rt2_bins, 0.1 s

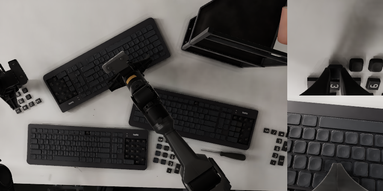R 491 96 25, 42 34 -84, 62 -78 0, 0. L 406 471 18, -4 1 -100, -87 -49 3, 15. Camera 470 14 872, -10 2 -99, 3 -100 -2

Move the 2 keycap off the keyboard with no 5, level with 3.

0 128 128 128 128 128 128 255 128 128 128 128 128 128 255
